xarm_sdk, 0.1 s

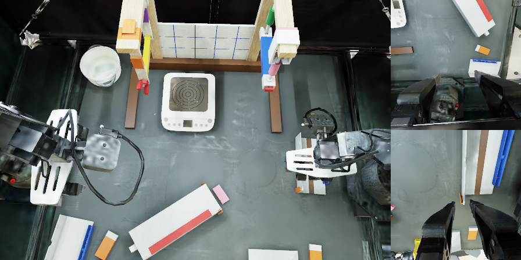R -8 -244 82, 0 1 -100, -2 -100 -1, 24. L -58 239 279, -1 -16 -99, -100 1 1, 59. Camera -183 23 836, 36 2 -93, 5 -100 0
right.set_servo_cartesian([-8.2, -243.5, 81.9, -179.5, -0.1, -1.1])
right.set_gripper_position(338)
left.set_servo_cartesian([-58.3, 239.3, 278.9, 179.6, -9.1, -90.4])
left.set_gripper_position(832)

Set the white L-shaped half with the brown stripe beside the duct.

right.set_servo_cartesian([-7.8, -249.6, 77.2, -180.7, -0.2, -0.7])
right.set_gripper_position(324)
left.set_servo_cartesian([-58.3, 239.3, 278.8, 179.5, -9.0, -90.4])
left.set_gripper_position(848)
